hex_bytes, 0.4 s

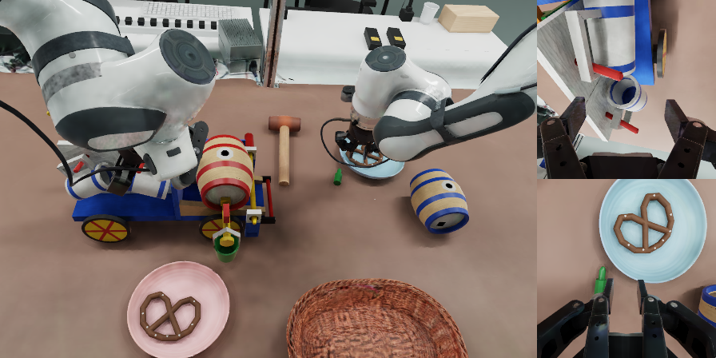R 311 648 682, 19 95 25, 98 -17 -11, 29. L -220 508 453, -44 85 29, -12 26 -96, 76. Camera 745, 8 75 66, 99 -10 0

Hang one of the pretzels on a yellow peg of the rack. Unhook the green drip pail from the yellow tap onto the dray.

A0F99386F8655A36ACAA09C28A3734709A2977B1BD
